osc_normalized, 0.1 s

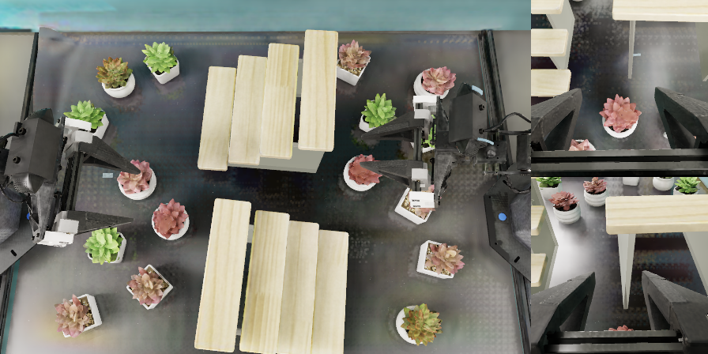R 75 -142 168, 11 93 -36, 99 -11 1, 37. L -6 192 208, -3 -83 -56, -100 3 1, 61. Camera -166 21 811, 29 -2 -96, 1 -100 2

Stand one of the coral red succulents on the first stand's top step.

[0.030, 0.041, -0.061, -0.012, 0.001, 0.012, -0.18, 0.001, 0.007, -0.042, 0.094, -0.007, -0.004, -1.00]
